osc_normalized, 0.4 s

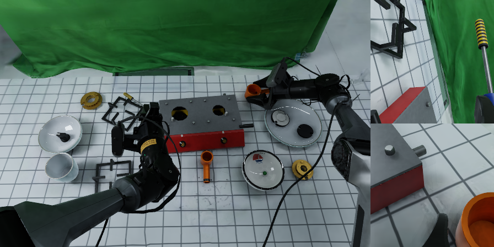R 581 -209 24, 36 74 -57, 90 -44 0, 65. L 418 120 152, 92 22 -33, 38 -21 90, 14. Camera 89 18 676, 49 1 -87, 1 -100 0

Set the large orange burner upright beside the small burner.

[0.003, -0.005, -0.009, -0.005, 0.002, 0.001, 0.52, 0.000, 0.000, 0.000, 0.000, 0.000, 0.000, 1.00]
